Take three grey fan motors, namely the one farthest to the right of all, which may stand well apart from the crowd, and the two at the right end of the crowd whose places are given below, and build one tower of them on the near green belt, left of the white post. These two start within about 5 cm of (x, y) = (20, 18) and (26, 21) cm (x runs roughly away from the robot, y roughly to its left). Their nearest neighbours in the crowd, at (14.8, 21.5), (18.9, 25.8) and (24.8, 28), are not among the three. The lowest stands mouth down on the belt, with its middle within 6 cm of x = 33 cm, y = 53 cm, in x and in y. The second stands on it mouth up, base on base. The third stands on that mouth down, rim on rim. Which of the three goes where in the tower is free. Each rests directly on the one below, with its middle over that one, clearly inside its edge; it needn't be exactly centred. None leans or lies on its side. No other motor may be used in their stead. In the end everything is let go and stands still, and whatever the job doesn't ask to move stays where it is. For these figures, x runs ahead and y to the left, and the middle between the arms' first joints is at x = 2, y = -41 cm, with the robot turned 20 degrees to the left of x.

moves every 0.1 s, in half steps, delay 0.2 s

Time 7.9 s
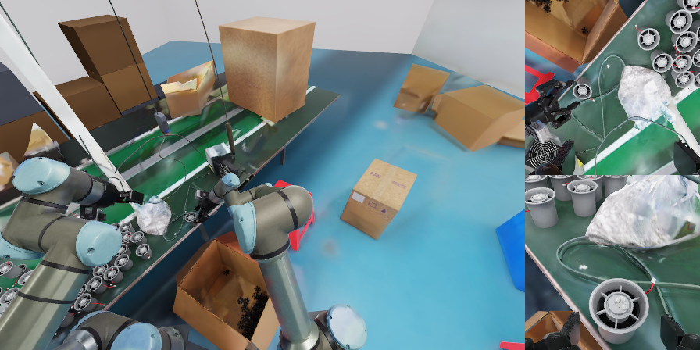C546 R407727399431571487482500598075 L383640358494589545400497492088

R482518498
R481518497
R487512498
R493506500
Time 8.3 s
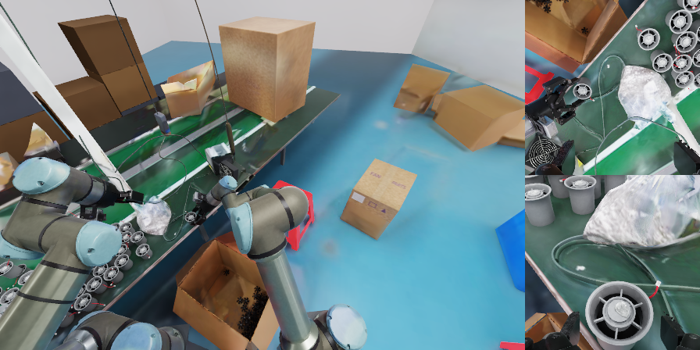C546 R403731399431571487482500598075 L383640358494589545400497492088

R499500502500502500460
R500500500500502500460
R500502500500500500460
R501502498500500500460
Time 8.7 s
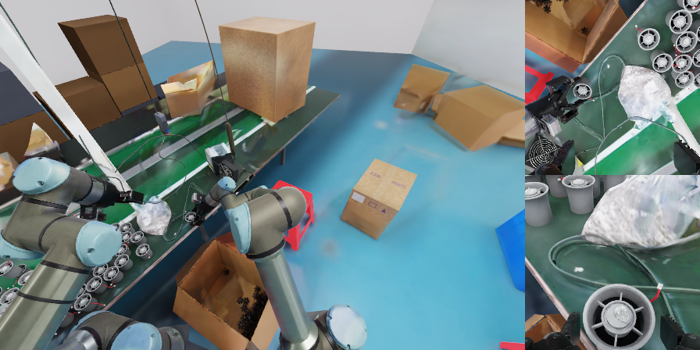C546 R402732399431571488483500599066 L383640358494589545400497492088

R501502498500500500460
R501502498500500500460
R501502498498500499460
hold
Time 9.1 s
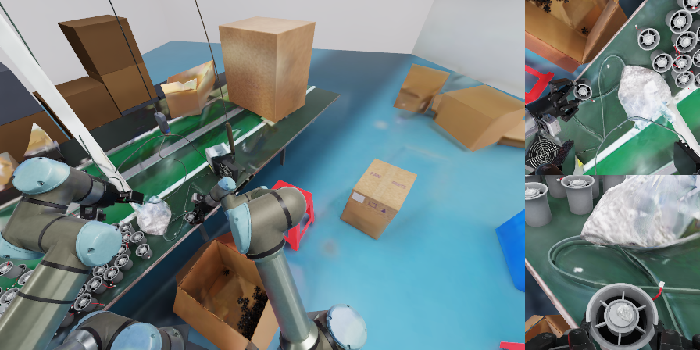C546 R402732399430571488483500599050 L383640358494589545400497492088

hold
hold
hold
R507476500
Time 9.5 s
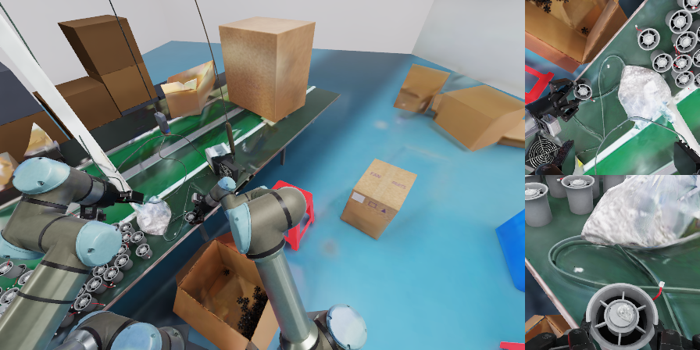C546 R402732399430571488483500599050 L383640358494589545400497492088

R513450502
R511422498501500506490
R505416492500502512490
R484422473498504525490
R467430462497508534490
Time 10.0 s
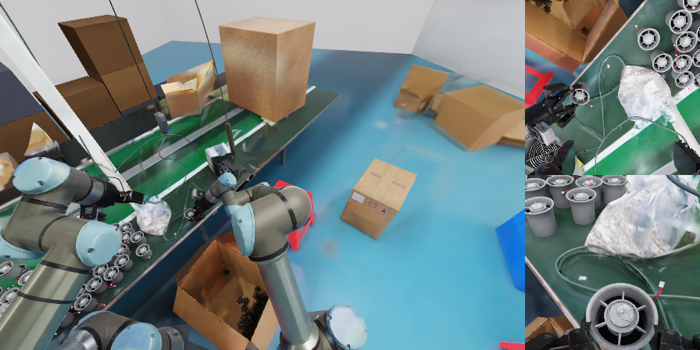C546 R404723398429570488483500599050 L383640358494589545400497492088

R456438450497508541490
R455438449496510543490
R456440447496508543490
R454442446496508543490
